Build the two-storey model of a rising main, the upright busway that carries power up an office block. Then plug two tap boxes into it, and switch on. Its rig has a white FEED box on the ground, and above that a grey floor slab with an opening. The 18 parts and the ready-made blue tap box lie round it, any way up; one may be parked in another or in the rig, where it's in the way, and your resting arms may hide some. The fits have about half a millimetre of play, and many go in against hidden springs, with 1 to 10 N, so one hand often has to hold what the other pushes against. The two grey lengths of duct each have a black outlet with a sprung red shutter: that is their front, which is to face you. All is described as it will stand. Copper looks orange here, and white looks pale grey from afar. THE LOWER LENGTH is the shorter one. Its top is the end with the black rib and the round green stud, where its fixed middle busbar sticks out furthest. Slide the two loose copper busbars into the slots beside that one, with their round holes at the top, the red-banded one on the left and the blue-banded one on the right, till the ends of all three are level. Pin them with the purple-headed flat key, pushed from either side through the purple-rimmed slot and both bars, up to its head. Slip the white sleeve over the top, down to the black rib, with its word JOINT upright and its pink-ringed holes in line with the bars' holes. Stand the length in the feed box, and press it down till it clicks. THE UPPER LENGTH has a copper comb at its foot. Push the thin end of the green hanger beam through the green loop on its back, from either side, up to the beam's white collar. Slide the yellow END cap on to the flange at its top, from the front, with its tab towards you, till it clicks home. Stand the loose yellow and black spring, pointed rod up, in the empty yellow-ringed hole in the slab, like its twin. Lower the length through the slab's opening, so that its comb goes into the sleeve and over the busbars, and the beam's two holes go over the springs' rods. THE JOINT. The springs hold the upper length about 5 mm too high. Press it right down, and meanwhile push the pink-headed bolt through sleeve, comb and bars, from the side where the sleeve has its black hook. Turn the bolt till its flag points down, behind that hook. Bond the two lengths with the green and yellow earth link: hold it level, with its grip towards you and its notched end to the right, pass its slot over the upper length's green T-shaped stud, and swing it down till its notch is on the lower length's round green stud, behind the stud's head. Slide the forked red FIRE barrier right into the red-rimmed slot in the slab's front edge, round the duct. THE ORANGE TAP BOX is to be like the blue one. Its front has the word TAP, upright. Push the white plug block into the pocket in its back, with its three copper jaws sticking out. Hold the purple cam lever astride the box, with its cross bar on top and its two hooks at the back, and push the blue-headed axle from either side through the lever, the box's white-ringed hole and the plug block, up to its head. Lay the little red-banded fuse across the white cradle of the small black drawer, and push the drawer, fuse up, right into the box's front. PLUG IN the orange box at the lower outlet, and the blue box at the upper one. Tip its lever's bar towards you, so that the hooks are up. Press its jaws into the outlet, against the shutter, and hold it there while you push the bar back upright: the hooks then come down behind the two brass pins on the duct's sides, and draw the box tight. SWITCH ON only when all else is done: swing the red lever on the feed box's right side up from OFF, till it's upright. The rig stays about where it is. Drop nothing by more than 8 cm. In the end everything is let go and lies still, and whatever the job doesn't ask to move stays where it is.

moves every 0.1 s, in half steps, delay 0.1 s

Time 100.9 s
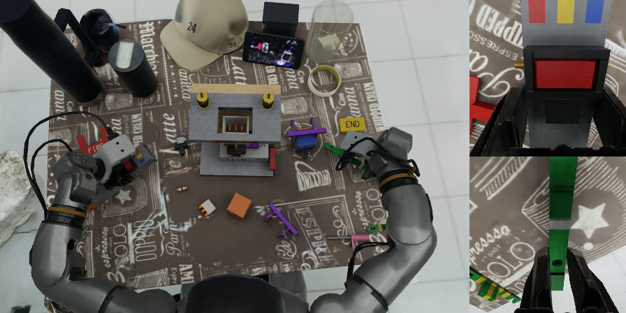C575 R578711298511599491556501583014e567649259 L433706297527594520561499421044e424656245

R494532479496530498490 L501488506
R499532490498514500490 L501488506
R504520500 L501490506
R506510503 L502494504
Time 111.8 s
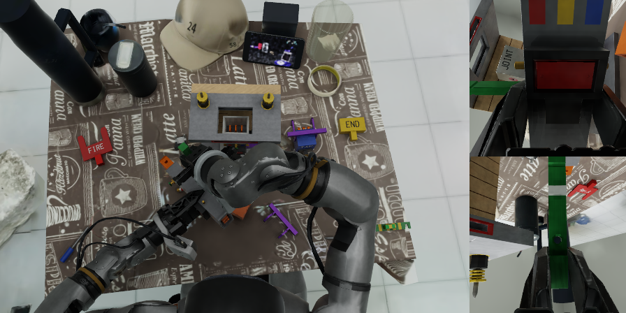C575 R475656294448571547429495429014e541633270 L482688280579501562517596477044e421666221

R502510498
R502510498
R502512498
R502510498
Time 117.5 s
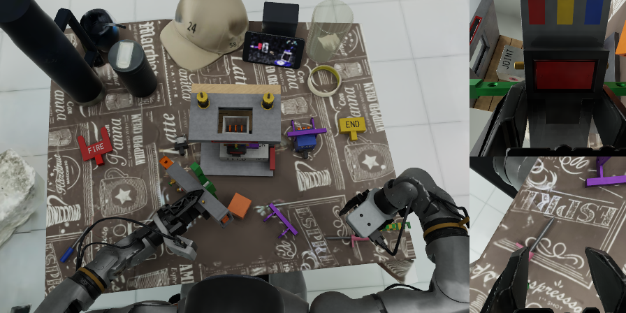C575 R560700266460587471447503584047e580643238 L482688281579501562517596477044e421665221

R586546483483582492500
R561538491489574491500
R533522495493546493500
R518510498496524496500
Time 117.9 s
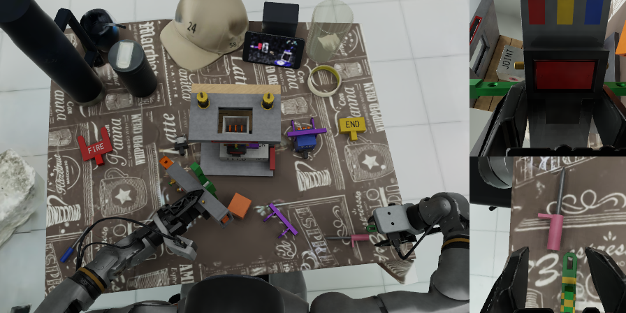C575 R573707263453586480485515598047e580646236 L482688281579501562517596477044e421665221

R508502497498510498500
R506500497498506500500
R505500494
R505500494
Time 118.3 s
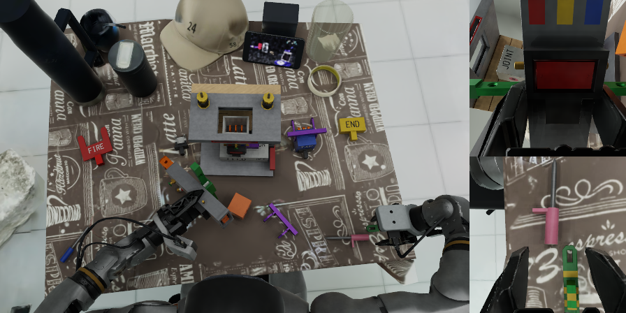C575 R575709263453587484494516599047e581646236 L482688281579501562517596477044e421665221

R502500496
R502500496
hold
hold
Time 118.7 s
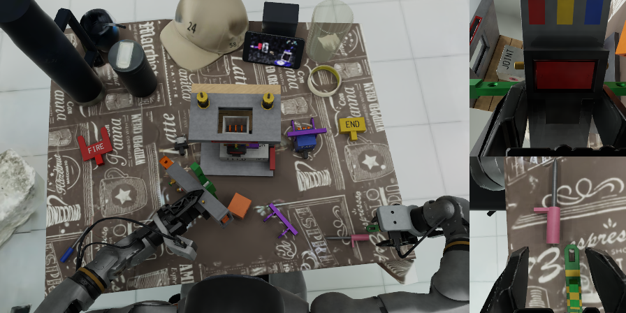C575 R575709263453587484496516599047e581646236 L482688281579501562517596477044e421665221

hold
hold
R492514497500502500482
R486526495500504500482
R485532491498502498491
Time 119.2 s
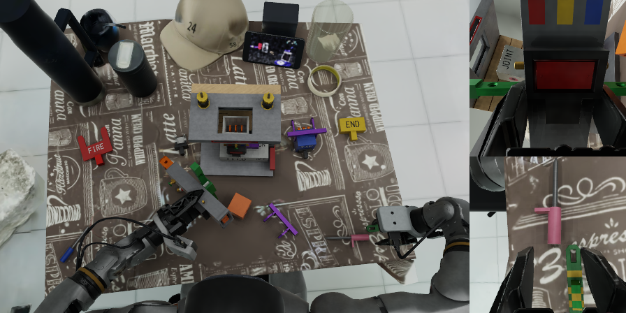C575 R574710263452586485497516599035e581646235 L482688281579501562517596477044e421665221

R489524491
R489520493
R489520493
R489520493
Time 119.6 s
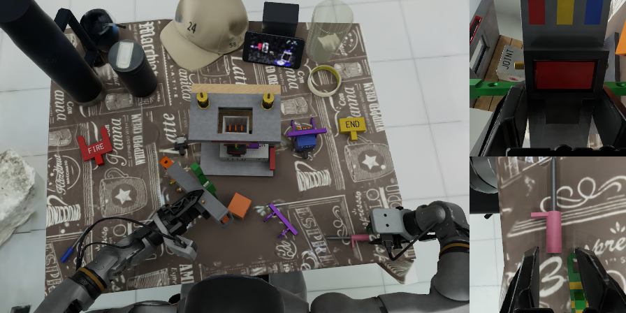C575 R573713262453587486499516599030e581646235 L482688281579501562517596477044e421665221

R489520493
R488518495
R490518495
R491516493
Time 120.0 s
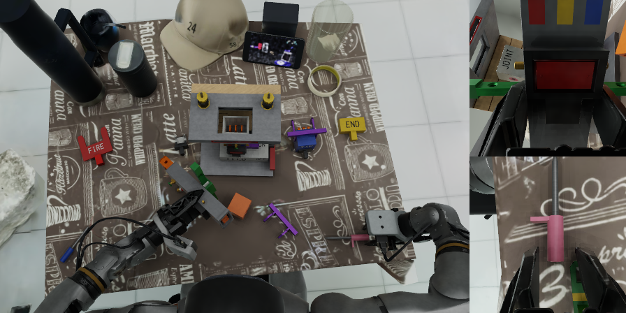C575 R571716262453587486499516599030e581647235 L482688281579501562517596477044e421665221

R495512494
R496508496
R496506496498498500470
R498504498498498500470
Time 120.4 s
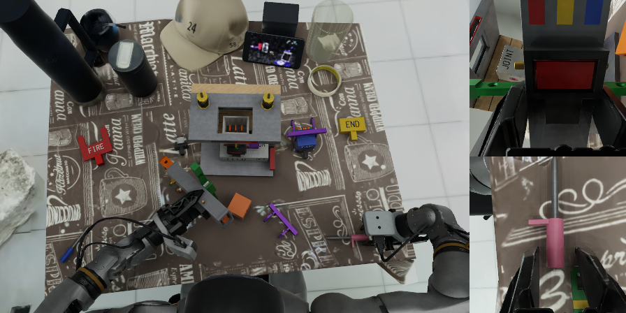C575 R570717261453587486499516599023e581648236 L482688281579501562517596477044e421665221

R498504496498498500485
R498504496498498500487
R498504498498498500487
R498504498498498500487
R498504498
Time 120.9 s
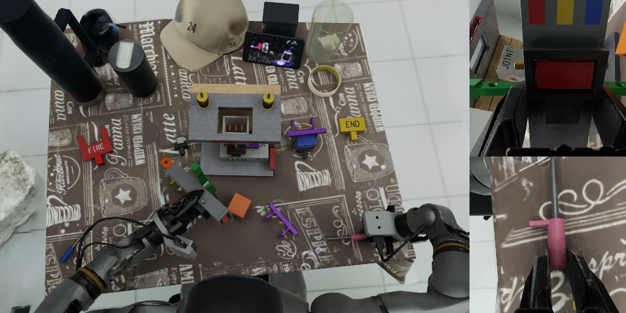C575 R570717261453587486499516599014e581648236 L482688281579501562517596477044e421665221

R498502498
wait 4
R498482498 L495472508511506489490
R498464498 L488444517522512476490
R498464500 L476408522535520463490
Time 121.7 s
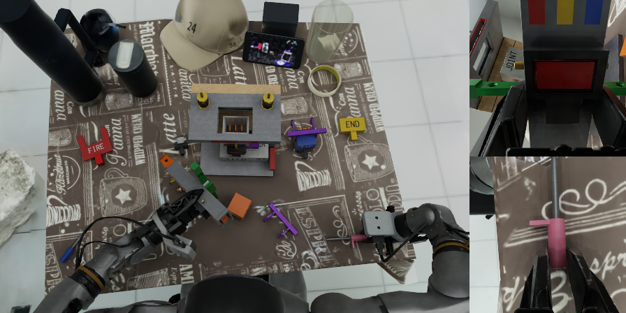C575 R570717261453587484498517599014e581647236 L482687281579499561518596478044e421666222

R497474506 L466392521540524455490
R495484510506502503490 L459376514544528452490
R499486512506502503490 L453368510545528448490
R499488512506502503490 L449364504543524444490
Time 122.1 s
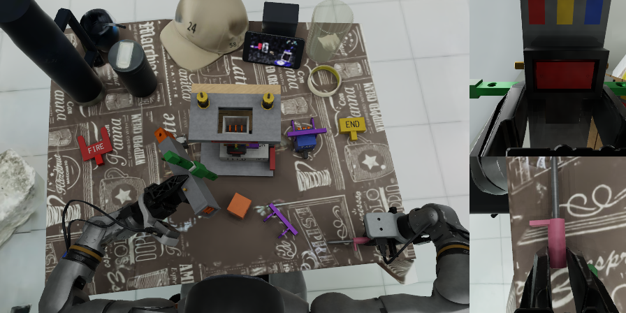C575 R570713259454587482497519598014e581644234 L477665285582459541545589501044e423670231

R499490514506502503490 L450364502541522439490
R497492514506502503490 L450362500534518433490e531520559
R497492512506502503490 L452360502529518426490
R497492510 L457358510507520414490
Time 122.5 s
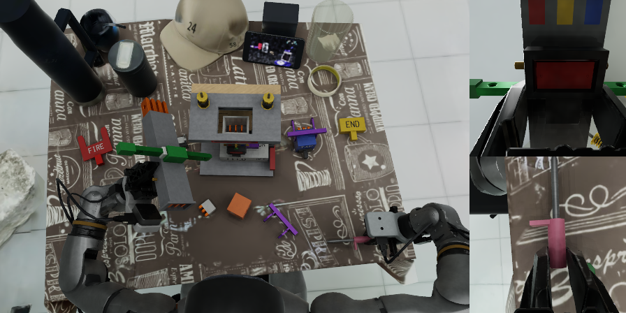C575 R570713260454587483498518598014e581644234 L470641286562423515576564511044e428673242

R499494506 L470362519492526409490
R500496504 L503390540459532420490
L531412557436540432490
L564444572413542460490
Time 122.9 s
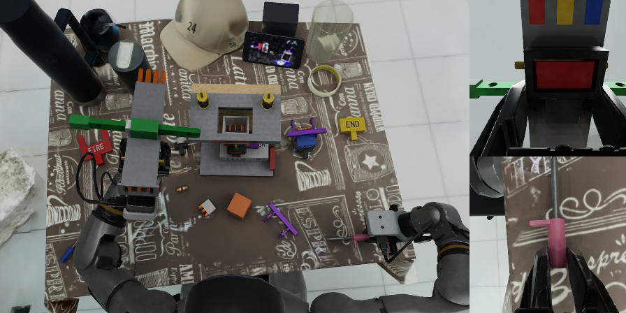C575 R570712261453587484498517599014e581644234 L467617289517403515598516494044e433672251

L588466578403544482490e523478538
L602494577399538505490e517462536
L606512573400534521490
L597530565405522536490
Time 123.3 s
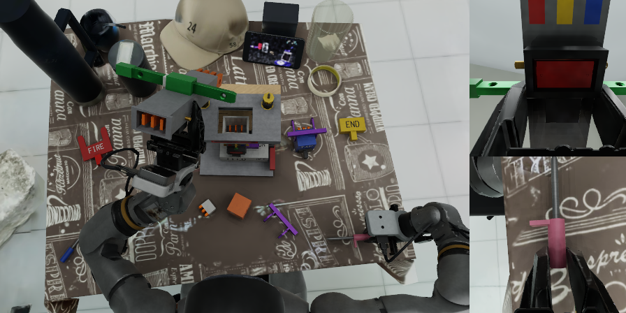C575 R570712261453587485498516599014e581644234 L482611301515423563594492468044e436667258

L589548564404514542490
L561560556420504543490
L540560546436498539490e530450525
L515546533460494525490e523478516
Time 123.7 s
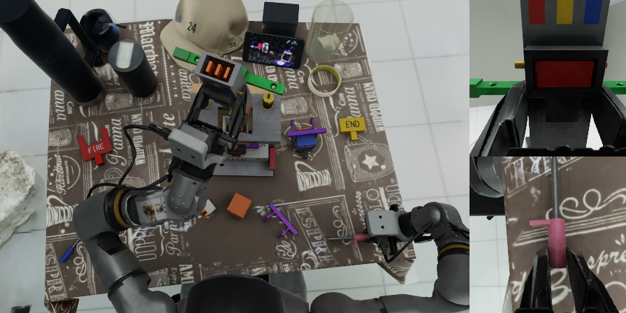C575 R570712261453587485498517599014e581644234 L497617310535470589593496462044e440652264

L506520519479496514490
L495494510496496504490
L497486506
L498486504
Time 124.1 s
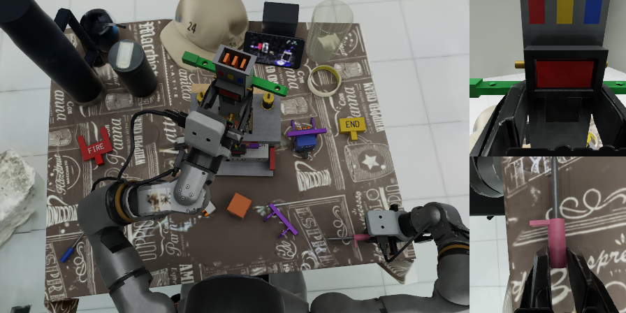C575 R570712261453587485498517599014e581644234 L499624313536488592593501464044e442650266

L496484502
L496484502
L496484502
L496486502
L498488502
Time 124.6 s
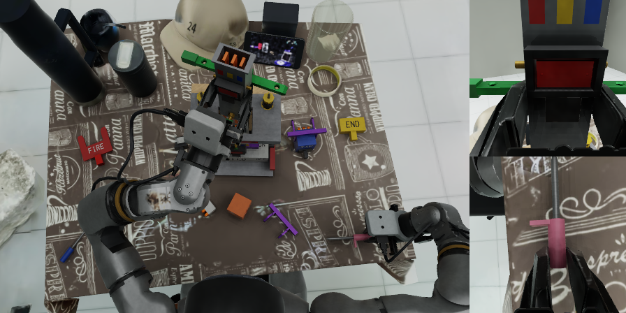C575 R570712261453587485498517599014e581644234 L498623313535487593593500464044e442650266

L498494500
hold
hold
hold
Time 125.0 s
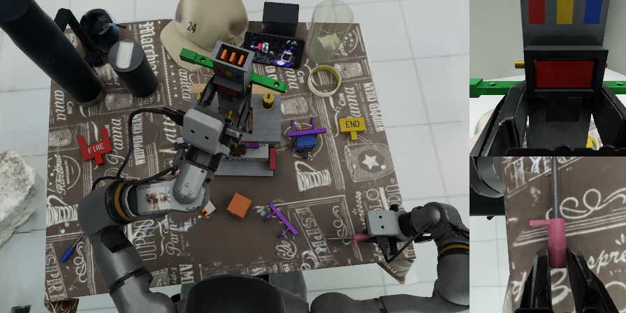C575 R570712261453587485498517599014e581644234 L498622313535486593594500465044e443650266

hold
L500512502500490500490
L498522504500482500490
L500534504498476502490
L500538504498474502490
L500538504498476502490
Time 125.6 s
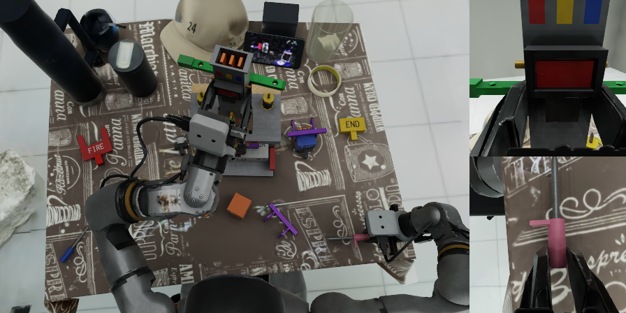C575 R570712261453587485498517599014e581644234 L498625313525486596597500475044e445651268

L498538504500476502490
L498526504500484502490
L500522502500486502490
L498522502500486502490
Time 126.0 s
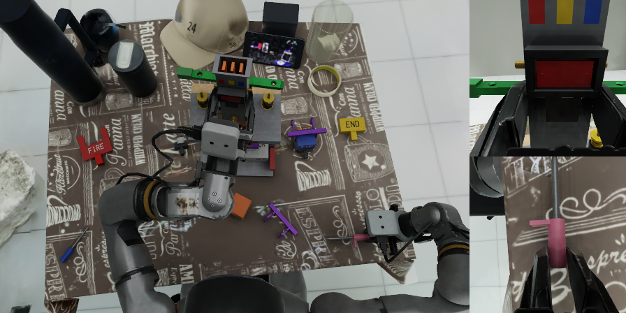C575 R570712261453587485498517599014e581644234 L498629314513486598599499487044e449654270

L500524502500486502490
L500518502500492504490
L502516502500494502490e514518503
L502518502498494502490e514522501
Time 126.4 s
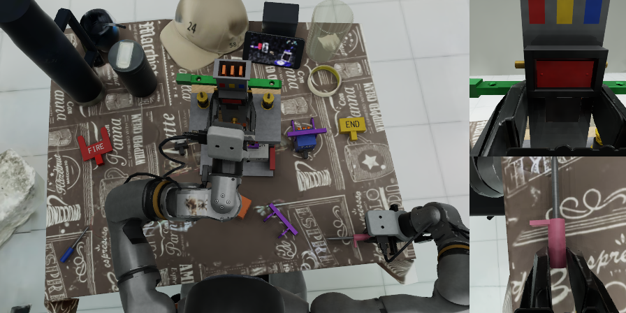C575 R570712261453587485498517599014e581644234 L497632314506486599600499493044e452656270

L500518502500492502490
L496510502502492502490
L498510502500494502490
L502512500
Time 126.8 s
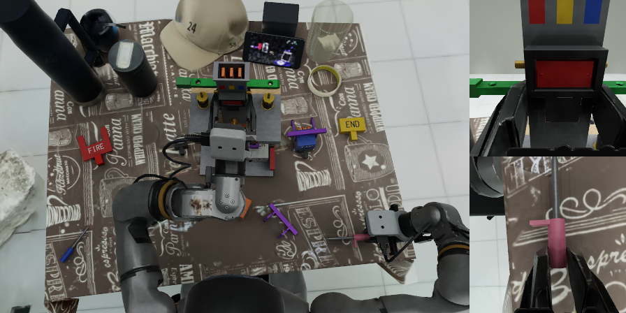C575 R570712261453587485498517599014e581644234 L497634315502486599600499497044e453658270

L504510500
L504508498
L504506498
L504506498
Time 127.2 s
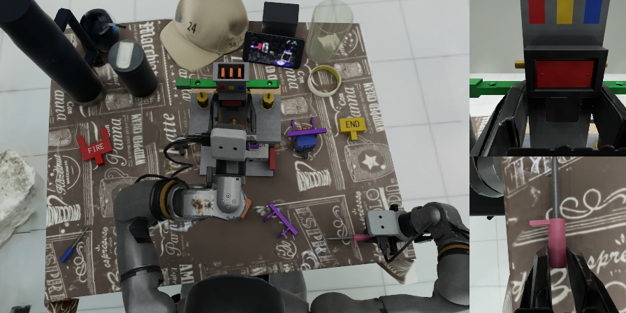C575 R570712261453587485498517599014e581644234 L497635315501486599600499498044e454659271

L504506498
L504504498
hold
hold
hold
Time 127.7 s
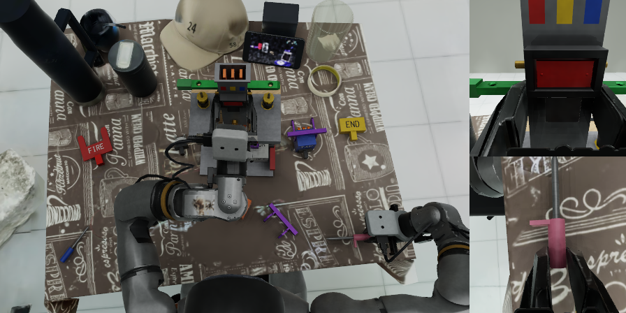C575 R570712261453587485498517599014e581644234 L497635315502486599600500498044e454659271

hold
L500508500
L500514502
L500514502
L500512502
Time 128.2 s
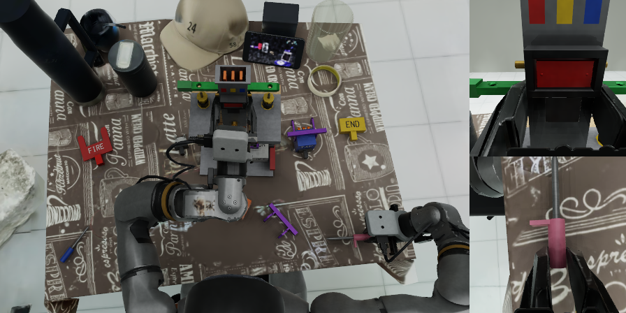C575 R570712261453587485498517599014e581644234 L497637315501487599600500499044e454660270

L500510500
L500512500e506524497
L500506500e508524497
L498500500
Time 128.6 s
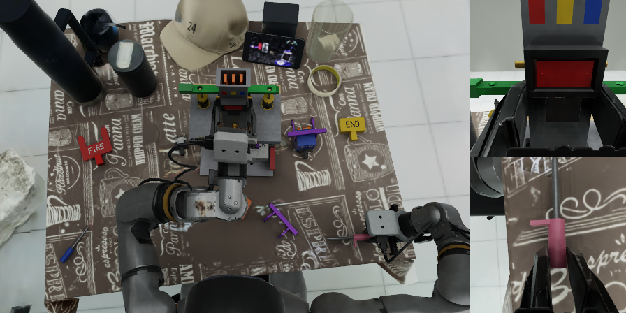C575 R570712261453587485498517599014e581644234 L498641315502488599600500498044e454662270

L496492500
L498496500
hold
hold
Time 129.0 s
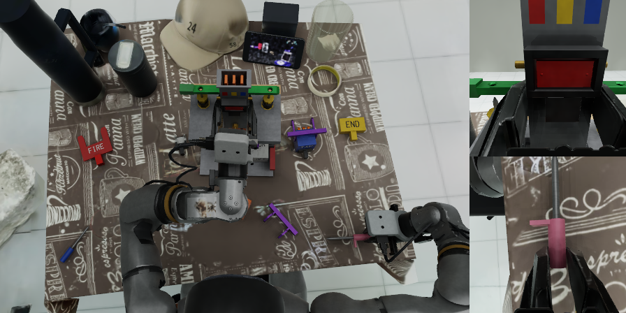C575 R570712261453587485498517599014e581644234 L498640315501487599600500499044e455664269

L498496500
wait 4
L500502500
L500504500
L500506500
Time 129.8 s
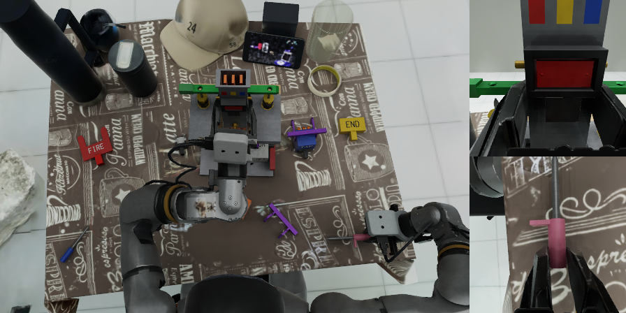C575 R570712261453587485498517599014e581644234 L497640315501486599600500499044e455664269

L502508500
L502508500
L502510500e508522495
L502512500e511526493
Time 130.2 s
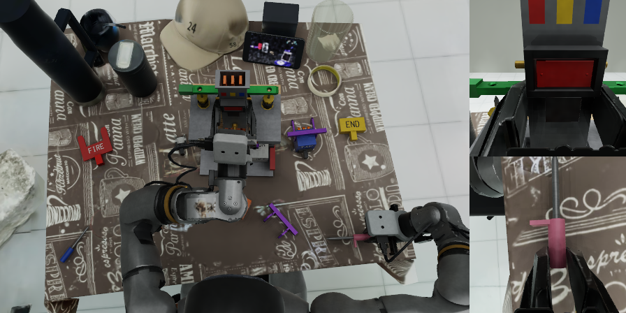C575 R570712261453587485498517599014e581644234 L497641315501486599600500499044e455665269

L498510500
L498506498
L502510498
L502512500
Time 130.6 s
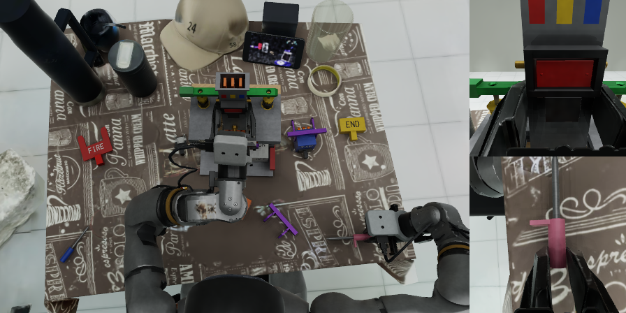C575 R570712261453587485498517599014e581644234 L497643315501486599600500499044e456669268

L502514500e509524491
L502516500e511528489
L498516500
L500504498
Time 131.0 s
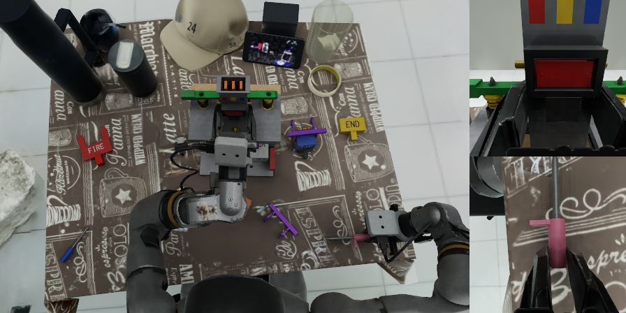C575 R570712261453587485498517599014e581644234 L497646315501487599600500499044e457673267

hold
L502502498
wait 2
L502504498
L502502500
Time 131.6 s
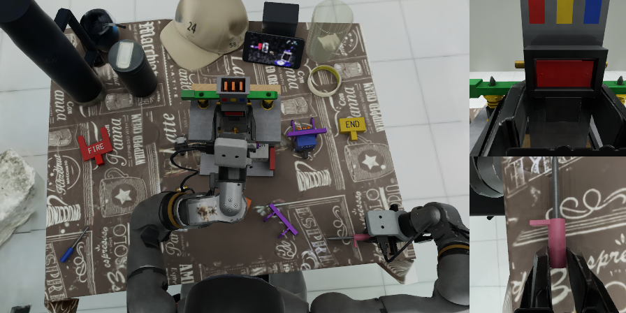C575 R570712261453587485498517599014e581644234 L497646315501486599600500499044e457673266

hold
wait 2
L502506500500500502490
L502512500498500504490
L502516502
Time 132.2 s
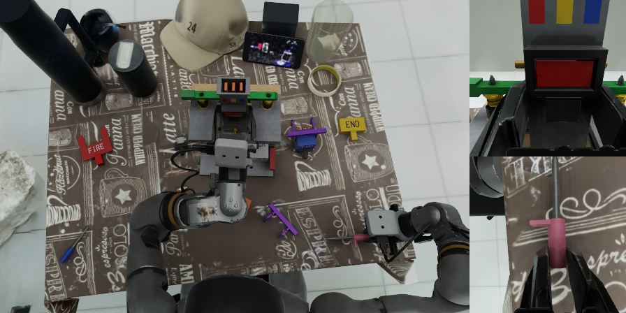C575 R570712261453587485498517599014e581644234 L497646315501486599600500499044e457673266

L502520502496500504490
L502520502494502503490e509520491
L502524502494502505490e511524489
L498526504494500505490
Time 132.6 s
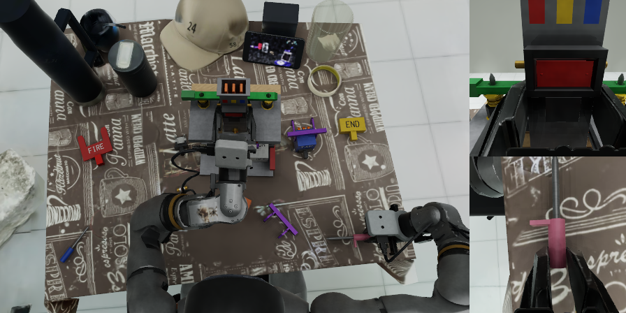C575 R570712261453587485498517599014e581644234 L497647315501485599600500499044e457674266

L502522504494500505490
L502520504494500503490
L500520504494500505490
L500518504494500505490
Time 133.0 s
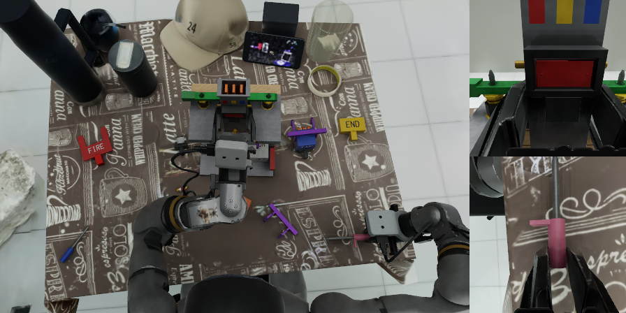C575 R570712261453587485498517599014e581644234 L497647315502486599600500498044e458676265

L502520502494500503490
L502520502492500503490
L500516502494500503490
L500514502494500503490
L502514502496500504490
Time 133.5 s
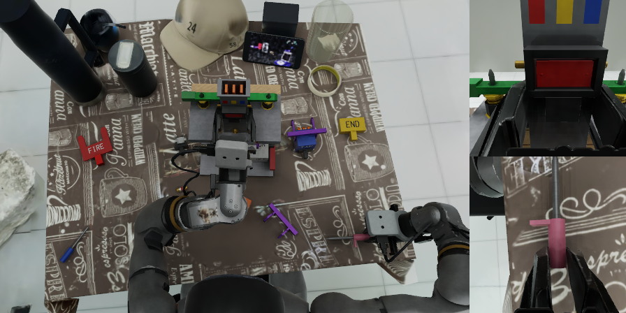C575 R570712261453587485498517599014e581644234 L497648315501486599600500499044e458677264

R508494523514492497490 L502514502
R518486546531486493490 L502514500
R506476575551480490490 L502514500
R484472593563476493490 L502514500
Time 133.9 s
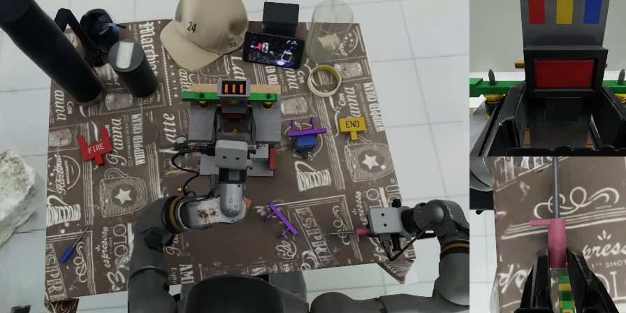C575 R572710266455589492494505600014e581644234 L497648315501486599600500499044e458677264

R457464605574478498490 L502514500
R440460609582480503490 L502514500
R427452604586484507490 L502514500
R421444602587488510490 L502514500
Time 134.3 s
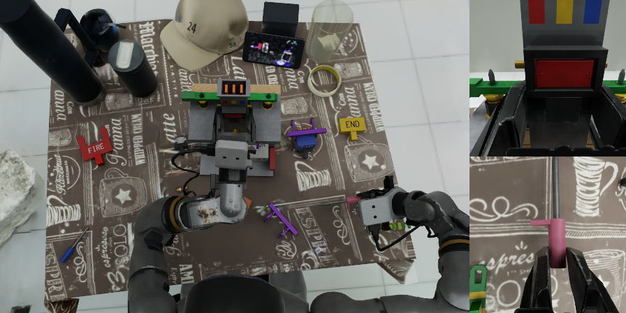C575 R565704284455585528483461591014e581642234 L497648315501486599600500499044e458677264

R417438597587492512490 L504514500
R416434591587496514490 L504514502
R411428583591498518490 L502514502
R405424574595500520490 L502514502
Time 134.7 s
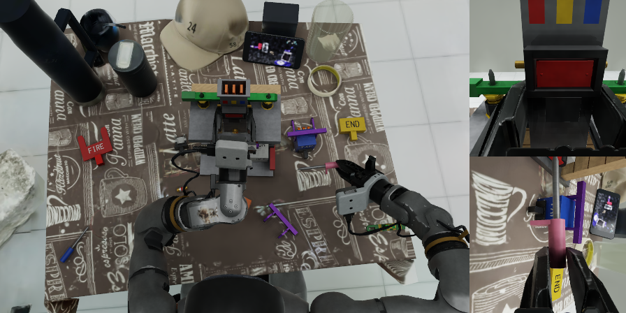C575 R551694302448555565486419557014e580643235 L498648315501486599600500499044e458677264

R406422560597504518490 L502514500
R407422550597506516490e491584529 L502514500
R423434529581506513490e486584525 L502514500
R442438519569506510490 L502514500
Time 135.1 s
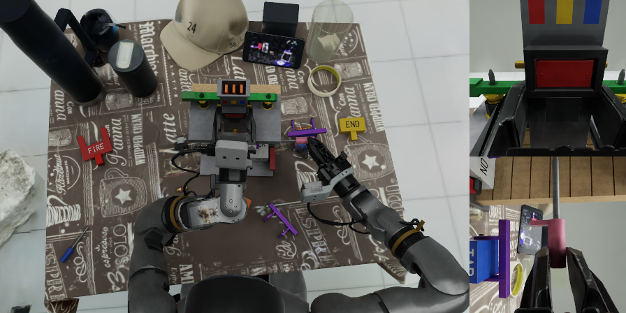C575 R534684311446508584499400509014e579653239 L498648315501486599600500499044e458677264

R467448511548506504490 L502514500
R478470502528502502490 L502514500496502504490
R490482499514500501490 L502514500496502504490
R488486497508496503490 L502514502494500503490
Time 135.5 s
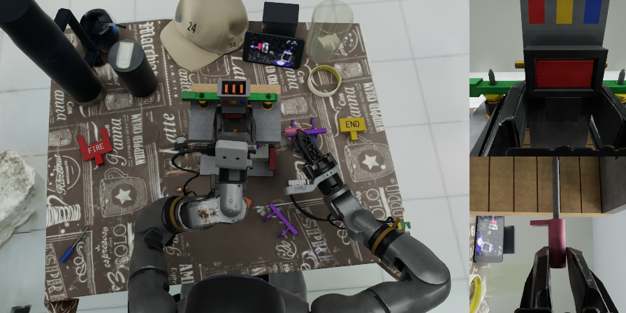C575 R529678314450486586501401485014e577661242 L497648315501486599600500499044e458677264

R490488497506496503490 L502516502494500503490
R490488497 L502514502494500503490
R490490497 L502514500
R492492497 L502514500
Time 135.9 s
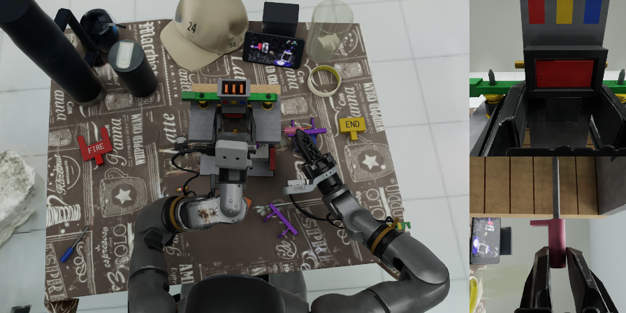C575 R529677314450485585501401483014e577661242 L498648315501486599600500499044e458677264

R494494497 L504514500
R496496500 L504514502
L502514502
L502514502
